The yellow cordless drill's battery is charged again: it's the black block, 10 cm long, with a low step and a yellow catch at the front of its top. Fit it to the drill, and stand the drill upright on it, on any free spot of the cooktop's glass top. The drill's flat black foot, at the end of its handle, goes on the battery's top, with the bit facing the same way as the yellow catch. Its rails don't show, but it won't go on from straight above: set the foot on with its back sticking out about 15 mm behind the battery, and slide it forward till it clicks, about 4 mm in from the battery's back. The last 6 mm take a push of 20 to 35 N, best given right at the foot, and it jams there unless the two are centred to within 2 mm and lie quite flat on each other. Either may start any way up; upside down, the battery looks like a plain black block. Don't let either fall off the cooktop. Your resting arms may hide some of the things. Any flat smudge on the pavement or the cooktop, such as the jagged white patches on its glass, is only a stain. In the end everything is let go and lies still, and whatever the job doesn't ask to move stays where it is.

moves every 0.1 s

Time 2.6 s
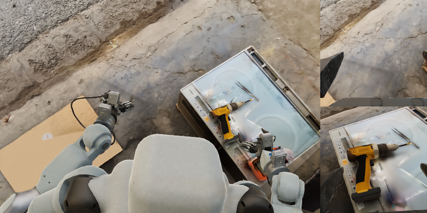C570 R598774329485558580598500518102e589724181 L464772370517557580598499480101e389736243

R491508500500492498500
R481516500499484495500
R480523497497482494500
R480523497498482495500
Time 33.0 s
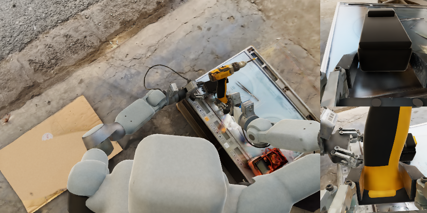C570 R574792373468563571592504539044e639668292 L570814393591527533537489408061e446757308

R494500522510501504490e501524506 L499502499
R490496531515501506490e501535507 L499502499
R489496536518502508490 L499502499
R490500534517502508490 L499502499
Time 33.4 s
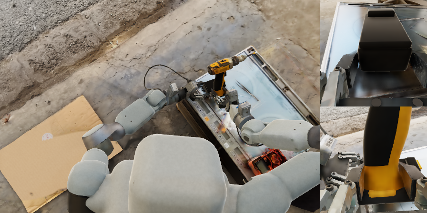C570 R570790384465545582592504538044e638679296 L570814393591527533537489408061e446757308

R489503529517502507490e494548509 L499502499
R491502526517502506490e496552499 L499502499
R498502516510502504490 L499502499
R499503515510502504490 L499503499
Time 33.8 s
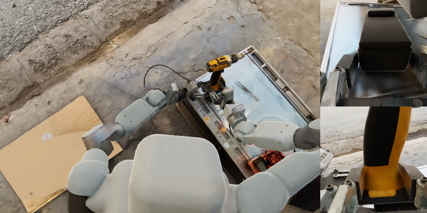C570 R565791393463524590593503538044e636698298 L570814393591527533537489408061e446757308

R494500516514501506490e502560468 L499502499
R499502513511502505490e500553469 L499502499
R507507509506503503490 L499503499
R505506508505502502490 L499502499
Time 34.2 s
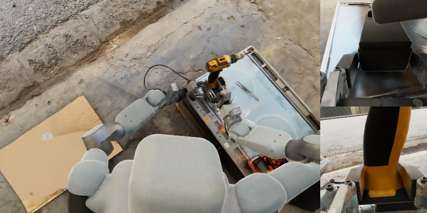C570 R564792397463510592593504537044e635715288 L570814393591527533537489408061e446757308

R499505506505501502490e493530483 L499502499
R499504504505501502490e493529482 L499502499
R502505504504501502490 L499502499
R502505504503501502490 L499502499
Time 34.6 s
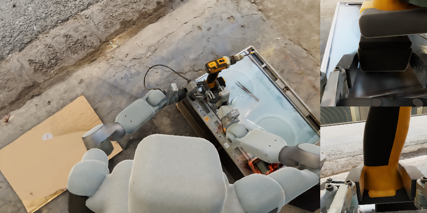C570 R563795398463504593593504537044e633725283 L570814393591527533537489408061e446757308

R500503504504501502490 L499502499
R499502504504500502490e492522486 L499502499
R501502502 L499502499
R504500502 L499502499
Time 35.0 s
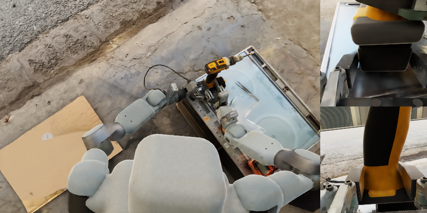C570 R562796399463501593593504537044e631731279 L570814393591527533537489408061e446757308

R502499501 L499503499
R501498501 L499503499
L499502499
L499502499
L499502499
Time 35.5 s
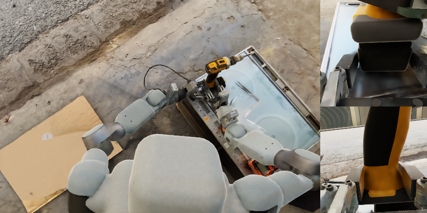C570 R563796399463501593593504537044e631731279 L570814393591527533537489408061e446757308

L499502499
L499502499
L499502499
L499503499
L499502499
L499502499
R501503499500501499490 L499503499
R503505498 L499502499
R504507498500502500490e496512488 L499502499
R504506499e495514484 L499502499
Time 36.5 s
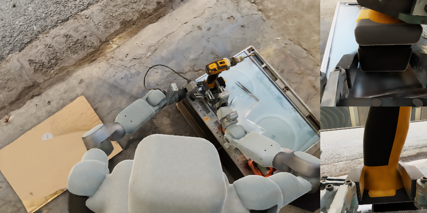C570 R563797399464500593593503536044e630733277 L570814393591527533537489408061e446757308

R503507499 L499502499
R504507500 L499502499
R502506500 L499502499
R501503500e496509490 L499502499
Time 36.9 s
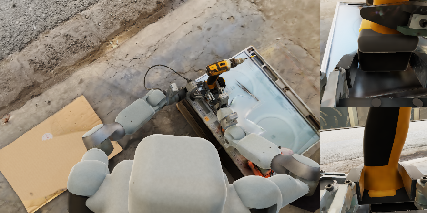C570 R564799399465500594594503535044e628736275 L570814393591527533537489408061e446757308

Re497508490 L499503499
R502501500 L499502499
L499502499
L499502499
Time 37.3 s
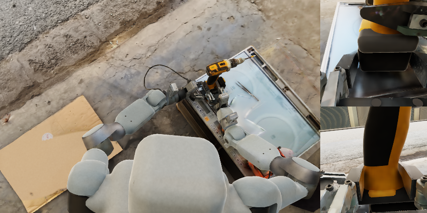C570 R564799399465500594594504535044e628738272 L570814393591527533537489408061e446757308

L499502499
L499502499
L499502499
L499502499
L499502499
L499502499
L499502499
L499502499
R502502499 L499502499
R504503500500499499490 L499502499
R506502501 L499502499
R507502501e496508487 L499502499
R509502501e495511484 L499502499
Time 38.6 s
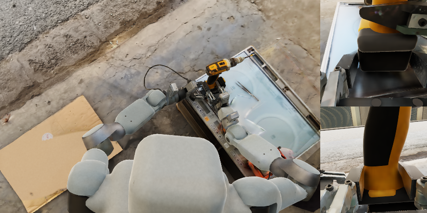C570 R565799399463500593593503537044e627739271 L570814393591527533537489408061e446757308

R510502502 L499502499e497496505
R509502502 L499502499e496496506
R506502501 L499503499
R506502501e495509489 L498504499
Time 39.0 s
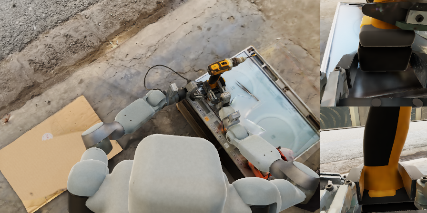C570 R566799399464500593593503536044e627740269 L570814393591527533537488408061e445757309

R507502501e493510487 L498504499
R510502501 L497504499
R510502502500502500490 L497505499
R511502502 L496506499
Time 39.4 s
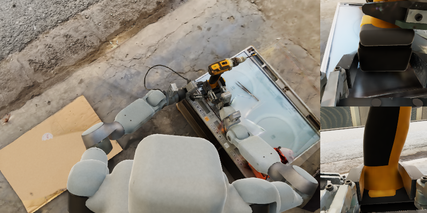C570 R567799400463500593593503537044e625743265 L570814393591526533537489408061e445756309

R512502503500503499490e494508490 L496506499e495495506
R514502503500503499490e493510488 L495507499500500502490e494495506
R516502503500504500490 L495508499500501503490
R517502504500504500490 L494508499
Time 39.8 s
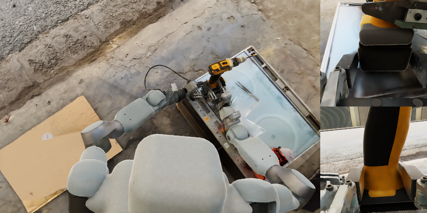C570 R567799400464500593593503536044e623745263 L570814393591526533537489408061e444755310

R518502505500504499490 L493508500
R519502505500504499490e495506493 L493509500
R521502505500504499490e494507491 L493509500
R521502505500504499490 L493509500
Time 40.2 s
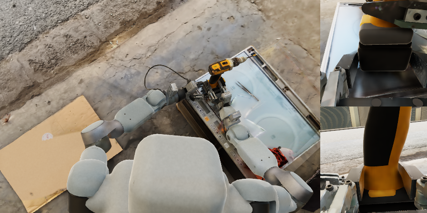C570 R567799400464499593593503536044e621747261 L570814393591526533537489408061e444755311

R520502505500504499490 L493509500
R515502504500503499490 L495507500
R511502502 L496505499
R508502502500502499490 L498504499
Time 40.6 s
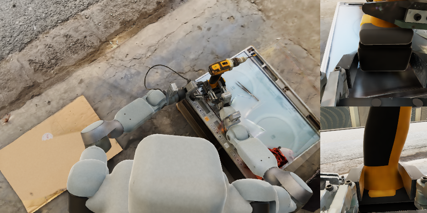C570 R567799400464499593593503536044e621748260 L570814393591527533537488408061e444755311

R505502501499501500490e494506492 L499503499
R503502500e492508491 L500502499501500500490e498495506
R502502500 L501501499e498495507
R500502499 L502500498
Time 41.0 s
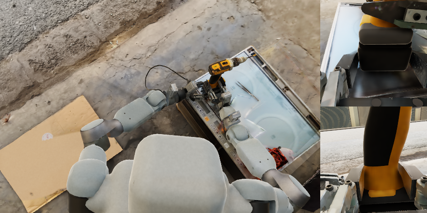C570 R567799400464500593593503536044e619750258 L570814393590526534538489408061e443754312

R499502499 L502500498
R499502499e495505495 L502500499
R500502499e495504495 L502500499
R503502499 L501501499
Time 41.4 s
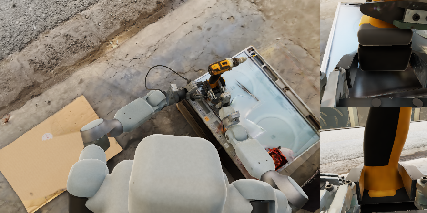C570 R567799400465500594594503535044e618751257 L570814393590527534538489408061e443754312

R504502500 L499502499
R504502500 L500502499
R504501499 L500502499
R504501499 L500502499
R504502500e498502497 L500502499
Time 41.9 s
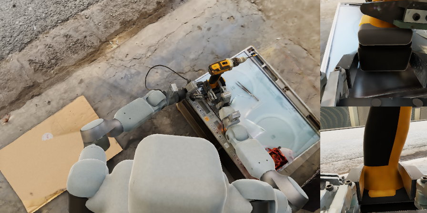C570 R567799400464500593593503536044e618751257 L570814393590526534537489408061e443754312

R504502500e497502497 L500502499
R504501500 L500502499
R503501500 L500502499
R503501500 L500502499
R503501500 L500502499
R503501500 L500502499
R502501500 L500502499
R502501500 L500502499
R502501500 L500502499
R502501500 L500502499
R502501500 L500502499
R502501500 L500502499
R502501500 L500502499
R502501500 L500502499
R499501499 L500502499
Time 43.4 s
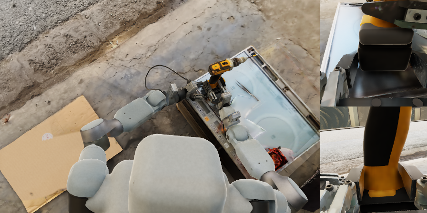C570 R567799400464500593593503536044e617751256 L570814393590526534537489408061e443754312

R495501498500500499490 L500502499
R492500497 L500502499
R489499496 L500502499
R489493496e495504490 L500502499
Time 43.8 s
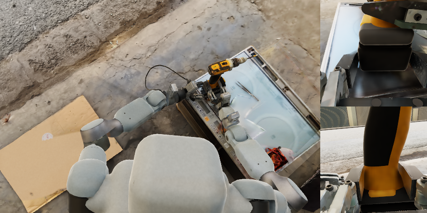C570 R567799399466501594594502534044e617751255 L570814393590526534537489408061e443754312

R488487497e496503489 L500502499
R490492498 L500502499
R490497499 L500502499e498495506
R491500499502498501490 L500502499e498495506
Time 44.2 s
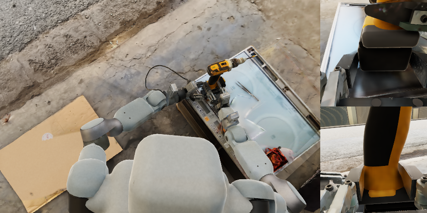C570 R566799398466501594594502534044e616752253 L570814393590526534537489408061e443753313

R493502499 L500502499
R494502500e490507497 L500502499
R495503501e490507497 L500502499
R498503500 L500502499
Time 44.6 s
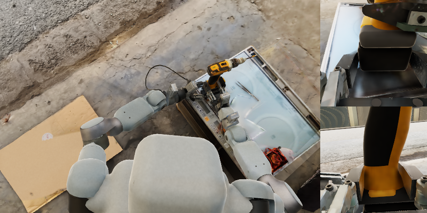C570 R566799399465500594594502535044e613754253 L570814393590526534537489408061e443753313

R500502500 L500502499
R502502501 L500502499
R504502502 L500502499
R505502502e495504498 L499502499
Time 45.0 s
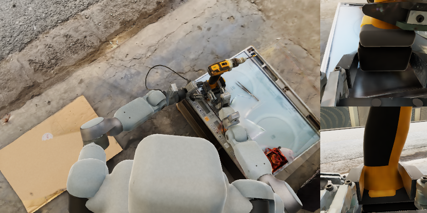C570 R566799399464500593593502536044e613754253 L570814393590526534537489408061e443753313

R505502502e493505497 L499502499
R505502501 L499503499
R506502502 L498503499e497495506
R508502502 L497504499499501501490e497495506
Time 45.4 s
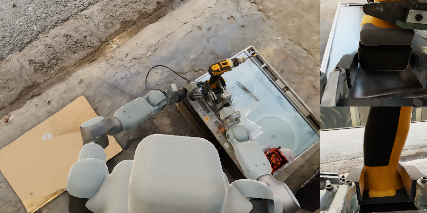C570 R567799399463500593593502537044e612755252 L570814393591526534537489408061e443752314

R509502503 L497504499
R511502503499502500490 L496505499
R512502504499503500490e494504497 L496505499
R513502504500503499490e493505496 L495505499
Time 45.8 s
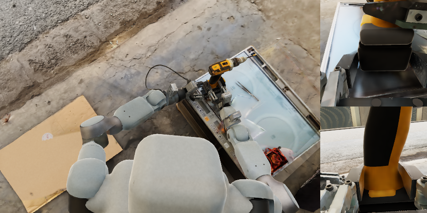C570 R567799400463500593593502537044e611756252 L570814393591526533537488408061e442752315

R515502505500504499490 L494506499500500502490
R517502505499504499490 L494507499
R518502505499504500490 L494507499
R519502506499504500490 L493507499
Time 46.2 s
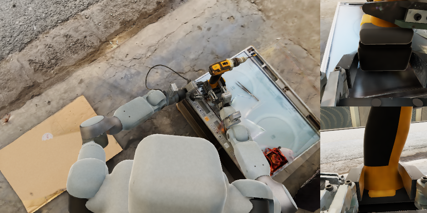C570 R567799400464499593593502536044e610756251 L570814393590527533537489408061e442752315

R521502506499504499490 L492508499
R522502507499505499490 L492508499
R523502507499505499490e494504498 L491509499
R523502507499505499490e494504498 L491509499
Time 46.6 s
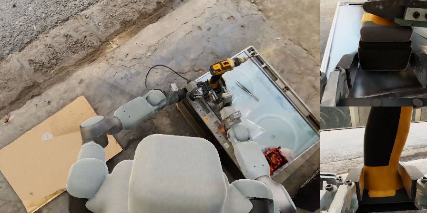C570 R568799400464499593593502536044e609757251 L570814393591527533537489408061e442752315

R521502506499505500490 L492508499e495496503
R517502505499504500490 L493507499e495496504
R514503504499503500490 L494506499
R512503503 L495506499
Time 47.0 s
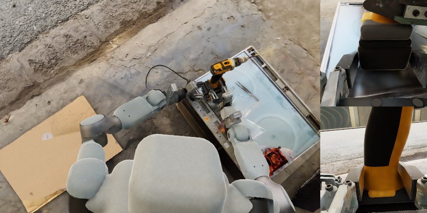C570 R568799400464499593593502536045e608757251 L569814393590527533537489408061e442751316

R510503503499502499490 L496505499
R508503502 L497504499
R507503502 L497504499
R507503502 L497504499
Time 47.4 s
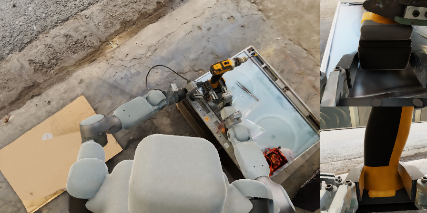C570 R568799400464499593593502536045e608758250 L569814393590527533537489408061e442751316

R508503502e495503498 L497504499
R508503502e496503498 L497504499
R508503502 L497504499
R508503502 L497504499
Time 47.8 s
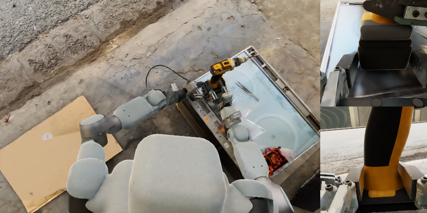C570 R568799400464499593593501536045e607758250 L569814393590527533537489408061e442751316

R508503502 L497504499
R507503502 L497504499
R507503502 L497504499
R508503502 L497504499
R508503502 L497504499
R507503502 L497504499
R507503502 L497504499
R508503502 L497504499
R504502501499501500490 L499502499
R500502500 L500501499
R500502500499500501490 L500501499500501500490
R498502499 L501500499
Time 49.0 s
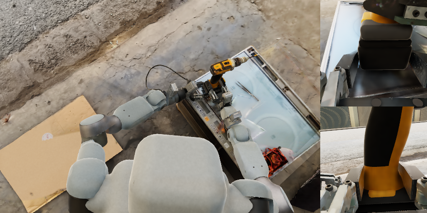C570 R568799400464499593593502536045e607758250 L569814393590527533537489408061e442751316

R495502499 L502499499
R493502498 L503499499
R494503498 L503499499
R494502498e494503497 L503499499
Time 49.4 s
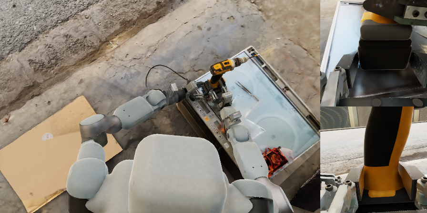C570 R568799400465499594594502535045e607758250 L569814393590527533537489408061e442751316

R497502499 L501500499
R499502500 L500501499
R499502499
R498502499
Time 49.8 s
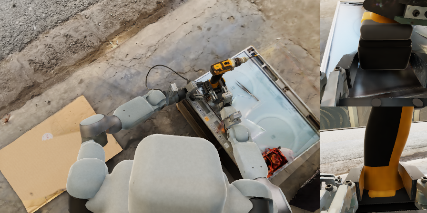C570 R568799400465499594594502535045e606759249 L569814393590527533537489408061e442751316

R498502499
R498502499
R498502499
R498502499
R498502500
R498502500
R499502499
R499502500
R499502500
R499502500
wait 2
R499501500499500499535
R499501500499500499535
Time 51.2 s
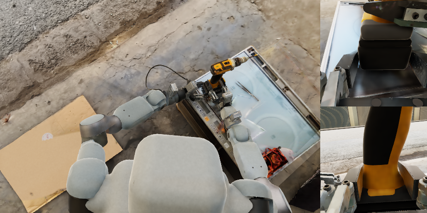C570 R569800400465500594594502535057e606759249 L569814393590527533537489408061e442751316

R498500499500500500530
R496499498500499500512
R496500498
R497500499
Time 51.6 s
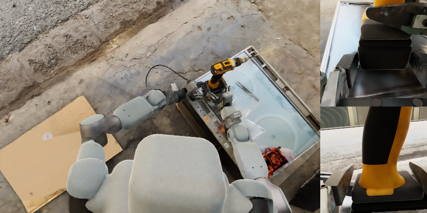C570 R569800400465501594594502535077e606759249 L569814393590527533537489408061e442751316

R498499499
hold
R502499493
R505498487
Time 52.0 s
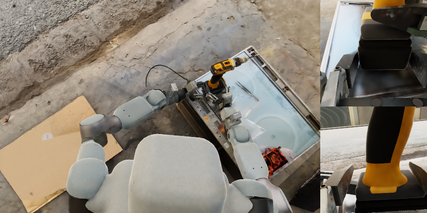C570 R569800398464501593593502536077e607758247 L569814393590527533537489408061e442751316

R510496477498500500500 L500501499503501501490
R513494470496500499500 L501502499506501502490
R509494479497500498500 L501502499504500502490
R506490483496500498500e509489479 L500501499503500502490
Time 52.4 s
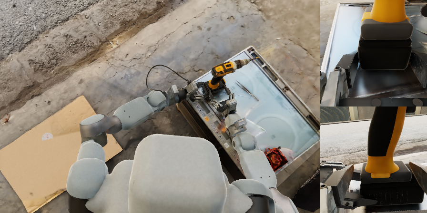C570 R572799389464505593593502536077e612753240 L570814393590527534537494407061e442751316

R507486484495500498500e511486478 L500501499503500502490
R509485484496501499500
R505488489 L500501499502500500490
R502490491498500499500
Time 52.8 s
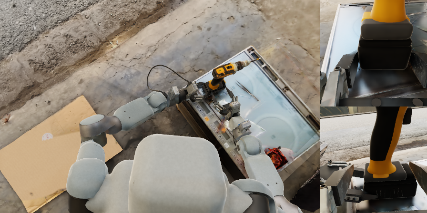C570 R574795383465512593594503535077e617748232 L570815392590527535537498407061e441751316

R504490493497500498500 L500500500501501500490
R504488496 Le499496504
R502491497499500499500 L500500500501500501490
R502494497498500499500
